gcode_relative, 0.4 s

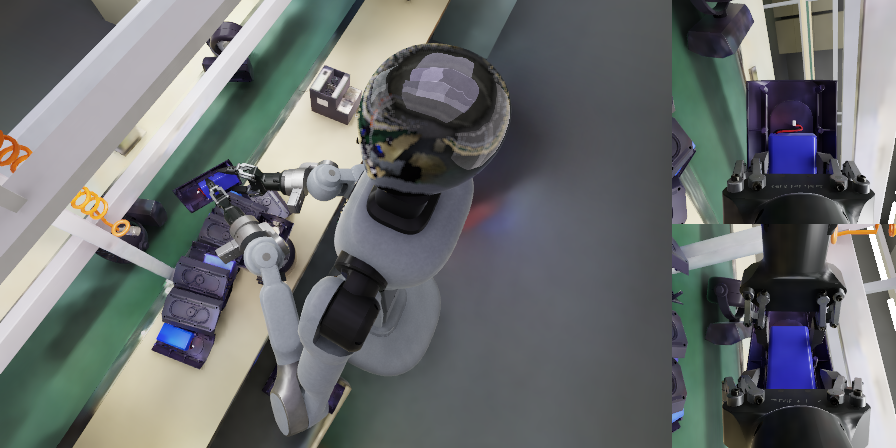R 469 14 1031, 93 34 -15, 20 -13 97, 74. L 491 49 1030, 89 -39 -24, 21 -13 97, 54. Camera -23 288 1911, 16 -32 -93, -89 -45 0

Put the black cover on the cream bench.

T1 G91 G1 X1.7 Y-0.3 Z-0.2 A-0.1 B0.0 C-0.3 S40.3
T2 G91 G1 X-0.1 Y0.1 Z-0.5 A0.0 B0.0 C0.0 S39.6
